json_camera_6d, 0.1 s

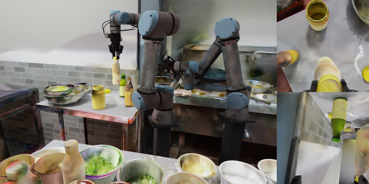R 116 -190 1405, -83 -9 55, -54 34 -77, 88. L -166 -256 1396, -1 96 29, -74 -21 65, 39. Camera 539, 1 -96 -29
{"right": {"position": [0.116, -0.190, 1.405], "rotation": [0.120, 0.936, 0.332, -0.541, 0.342, -0.769], "gripper": 0.088}, "left": {"position": [-0.166, -0.256, 1.396], "rotation": [-0.678, 0.206, -0.706, -0.735, -0.208, 0.645], "gripper": 0.039}}

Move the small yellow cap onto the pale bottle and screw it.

{"right": {"position": [0.232, -0.179, 1.429], "rotation": [0.354, 0.882, 0.310, -0.607, 0.469, -0.641], "gripper": 0.055}, "left": {"position": [-0.209, -0.221, 1.415], "rotation": [-0.161, 0.287, -0.944, -0.987, -0.062, 0.150], "gripper": 0.000}}
